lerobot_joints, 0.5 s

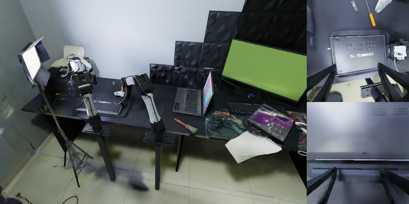R joints 45 124 93 -50 -11 -46, 294 108 30, -2 25 -97, 100 4 -1, 98. L joints 39 87 87 -75 22 37, 277 377 219, 41 -14 -90, -3 -99 14, 98. Camera -744 -327 959, 76 14 -64, 18 -98 0
{"right_j1.pos": 44.7, "right_j2.pos": 123.7, "right_j3.pos": 93.2, "right_j4.pos": -50.0, "right_j5.pos": -11.1, "right_j6.pos": -46.4, "right_grip.pos": 100, "left_j1.pos": 39.3, "left_j2.pos": 87.0, "left_j3.pos": 86.5, "left_j4.pos": -75.5, "left_j5.pos": 21.9, "left_j6.pos": 36.7, "left_grip.pos": 100}

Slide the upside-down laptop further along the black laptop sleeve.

{"right_j1.pos": 41.5, "right_j2.pos": 118.7, "right_j3.pos": 88.9, "right_j4.pos": -50.0, "right_j5.pos": -11.3, "right_j6.pos": -49.5, "right_grip.pos": 100, "left_j1.pos": 47.1, "left_j2.pos": 99.6, "left_j3.pos": 87.6, "left_j4.pos": -73.1, "left_j5.pos": 30.1, "left_j6.pos": 50.1, "left_grip.pos": 100}
